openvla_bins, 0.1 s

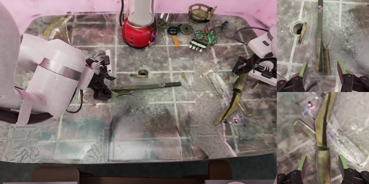R 402 -33 742, -11 60 79, -90 -39 17, 69. L -92 -21 725, 57 25 78, 17 90 -41, 65. Camera 715, 1 -42 -91

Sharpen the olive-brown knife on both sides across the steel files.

128 130 132 128 128 128 194 128 130 132 128 128 128 185
